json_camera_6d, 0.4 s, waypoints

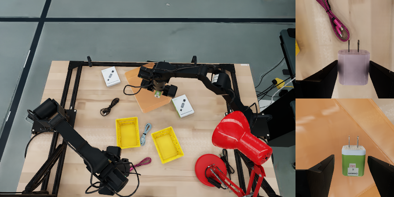R 58 -35 1114, 1 33 94, 94 31 -12, 47. L -147 322 884, 9 45 89, -10 89 -44, 42. Camera 1023, 0 -43 -90
{"right": {"position": [0.058, -0.035, 1.114], "rotation": [0.335, -0.890, 0.308, 0.942, 0.312, -0.121], "gripper": 0.047}, "left": {"position": [-0.147, 0.322, 0.884], "rotation": [0.990, 0.051, -0.129, -0.103, 0.892, -0.441], "gripper": 0.042}}

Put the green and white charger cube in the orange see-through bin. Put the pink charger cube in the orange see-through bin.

{"right": {"position": [0.065, -0.052, 1.072], "rotation": [0.258, -0.909, 0.326, 0.966, 0.243, -0.086], "gripper": 0.048}, "left": {"position": [-0.105, 0.200, 0.904], "rotation": [0.995, -0.028, -0.098, -0.018, 0.900, -0.435], "gripper": 0.030}}
